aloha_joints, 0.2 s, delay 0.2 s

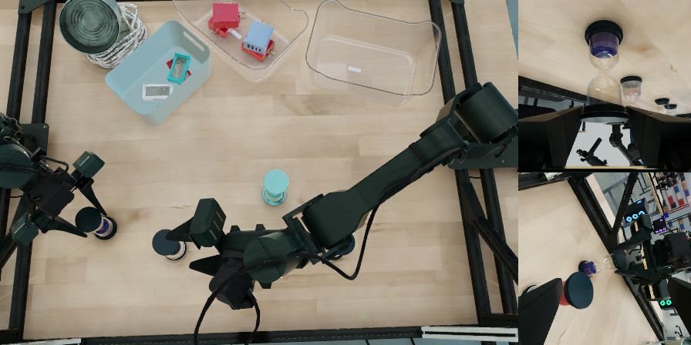R joints 32 125 92 6 31 -49, -226 103 178, 5 92 -38, 47 31 82, 79. L joints -40 36 12 -16 0 0, -159 283 96, -51 -58 -64, 75 -66 0, 46. Camera -308 -4 909, 27 -2 -96, -4 -100 1
[-0.704, 0.628, 0.214, -0.277, -0.004, -0.005, 0.57, 0.559, 2.175, 1.608, 0.108, 0.535, -0.850, 0.99]

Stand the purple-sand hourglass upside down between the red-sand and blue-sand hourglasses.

[-0.679, 0.593, 0.245, -0.308, 0.017, -0.041, 0.00, 0.618, 2.189, 1.492, 0.453, 0.690, -1.193, 1.00]
